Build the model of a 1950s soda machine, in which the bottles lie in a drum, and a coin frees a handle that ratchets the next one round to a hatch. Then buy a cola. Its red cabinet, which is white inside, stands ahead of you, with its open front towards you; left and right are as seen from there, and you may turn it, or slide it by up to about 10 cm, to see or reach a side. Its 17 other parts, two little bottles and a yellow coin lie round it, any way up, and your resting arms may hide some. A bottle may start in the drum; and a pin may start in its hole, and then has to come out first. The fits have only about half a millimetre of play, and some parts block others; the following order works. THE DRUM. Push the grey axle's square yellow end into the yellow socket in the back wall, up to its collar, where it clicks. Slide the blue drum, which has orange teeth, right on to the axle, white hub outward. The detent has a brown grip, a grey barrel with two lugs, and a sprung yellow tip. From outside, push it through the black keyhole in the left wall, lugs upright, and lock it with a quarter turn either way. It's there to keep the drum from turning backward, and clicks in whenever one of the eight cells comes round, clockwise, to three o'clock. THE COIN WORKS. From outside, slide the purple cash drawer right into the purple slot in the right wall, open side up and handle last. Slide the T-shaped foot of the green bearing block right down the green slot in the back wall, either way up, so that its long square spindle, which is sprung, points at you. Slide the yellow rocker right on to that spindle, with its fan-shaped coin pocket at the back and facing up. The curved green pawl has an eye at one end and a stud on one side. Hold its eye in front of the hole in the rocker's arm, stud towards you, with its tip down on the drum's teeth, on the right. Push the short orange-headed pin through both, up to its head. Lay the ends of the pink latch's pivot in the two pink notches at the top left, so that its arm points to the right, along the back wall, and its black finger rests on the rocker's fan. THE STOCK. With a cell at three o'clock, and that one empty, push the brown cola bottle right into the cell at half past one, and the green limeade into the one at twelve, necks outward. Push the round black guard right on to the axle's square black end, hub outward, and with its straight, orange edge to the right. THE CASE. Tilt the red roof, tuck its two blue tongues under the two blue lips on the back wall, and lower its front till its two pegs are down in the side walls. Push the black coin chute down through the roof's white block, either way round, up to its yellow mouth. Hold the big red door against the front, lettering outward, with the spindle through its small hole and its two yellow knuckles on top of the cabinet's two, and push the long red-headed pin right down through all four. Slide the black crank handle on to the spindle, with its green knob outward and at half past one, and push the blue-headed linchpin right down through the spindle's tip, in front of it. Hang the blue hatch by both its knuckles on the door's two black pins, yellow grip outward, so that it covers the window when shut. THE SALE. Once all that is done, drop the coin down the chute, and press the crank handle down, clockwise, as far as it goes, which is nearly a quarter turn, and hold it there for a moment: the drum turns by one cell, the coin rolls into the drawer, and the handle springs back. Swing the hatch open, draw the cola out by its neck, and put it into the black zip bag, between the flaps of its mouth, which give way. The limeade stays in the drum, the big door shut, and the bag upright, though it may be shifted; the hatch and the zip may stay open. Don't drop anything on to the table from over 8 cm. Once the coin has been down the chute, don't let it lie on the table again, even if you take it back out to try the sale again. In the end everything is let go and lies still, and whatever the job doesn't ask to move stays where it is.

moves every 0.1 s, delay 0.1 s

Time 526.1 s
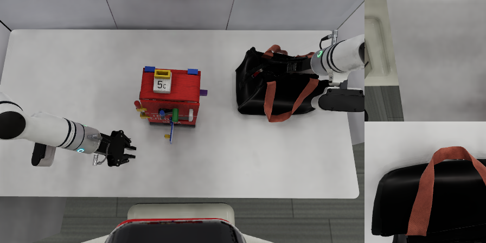C575 R574665330501594533400499505019e601586257 L465678277547588494505504600016e388578254

R501483495
R502494498
Re500504499
hold
hold
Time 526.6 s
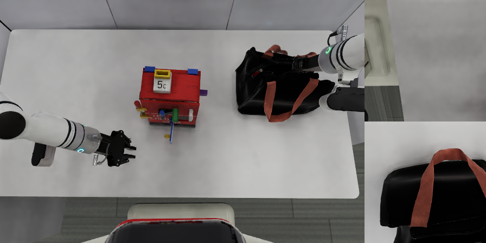C575 R574658328501594533400499505019e602582256 L465678277547588494505504600016e388578254

hold
hold
hold
hold
hold
